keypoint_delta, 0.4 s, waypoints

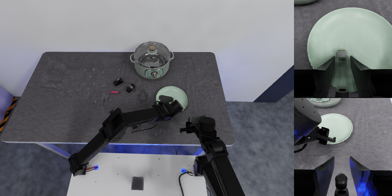R 231 801 342, -11 64 76, 99 0 14, 31. L 119 905 490, 13 71 69, 98 1 -19, 32. Camera 926, 0 86 52, 100 1 0

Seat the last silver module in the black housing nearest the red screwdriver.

R500500500496500499504500500 L498500501498500501507501499
